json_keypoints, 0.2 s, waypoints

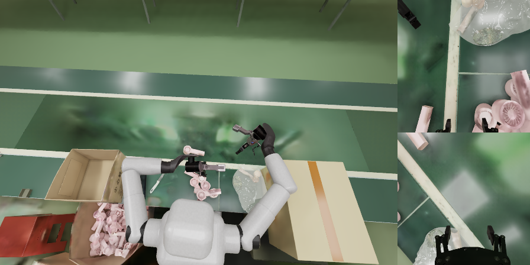R 505 -305 136, -7 28 -96, 73 -64 -24, 71. L 348 -59 145, 18 -29 -94, -98 -4 -17, 60. Camera 72 -28 1256, 44 2 -90, 5 -100 0
{"right": {"points": [513.3, -338.6, 250.5, 471.5, -276.3, 146.4, 537.7, -334.2, 124.6]}, "left": {"points": [326.7, -24.6, 258.3, 308.3, -60.8, 138.5, 387.4, -57.7, 152.3]}}

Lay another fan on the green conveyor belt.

{"right": {"points": [513.3, -338.9, 250.3, 471.5, -276.4, 146.4, 537.6, -334.5, 124.5]}, "left": {"points": [294.7, -28.7, 255.2, 274.0, -75.3, 139.3, 353.8, -69.7, 151.0]}}
